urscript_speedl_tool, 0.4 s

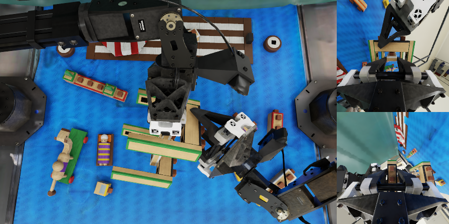R 55 454 79, -64 25 73, -22 85 -48, 31. L 0 428 71, -1 87 -49, -7 -49 -87, 31. Camera 678, 0 98 20, 100 0 0

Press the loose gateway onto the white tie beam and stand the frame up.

speedl(in_tool([0.000, 0.000, 0.000, 0.00, 0.00, 0.00]), a=5) # right
rq_move(255) # right
speedl(in_tool([0.022, -0.002, -0.001, 0.01, 0.11, 0.00]), a=5) # left
rq_move(255) # left
